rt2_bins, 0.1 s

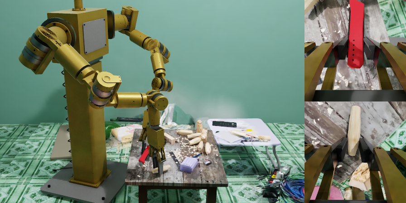R 464 -231 328, 6 7 -100, 83 -56 1, 26. L 362 -109 327, 2 -43 -90, -100 -4 0, 30. Camera 930 -1618 1207, -32 88 -34, 94 34 0

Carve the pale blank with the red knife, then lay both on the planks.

0 128 128 128 128 128 128 255 128 128 127 128 128 128 255
